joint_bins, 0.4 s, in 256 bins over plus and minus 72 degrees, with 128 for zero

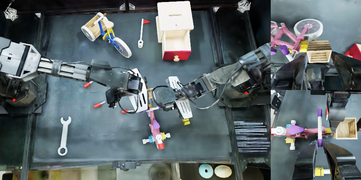R joints 20 -18 43 -11 27 15, -115 -122 146, -14 60 -79, 97 25 1, 9. L joints -10 25 -15 9 62 155, -66 -76 140, 8 -33 -94, 98 21 1, 44. Camera -290 -27 914, 30 0 -95, -3 -100 -1

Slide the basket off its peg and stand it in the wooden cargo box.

128 128 128 128 128 128 0 132 126 131 127 126 132 0
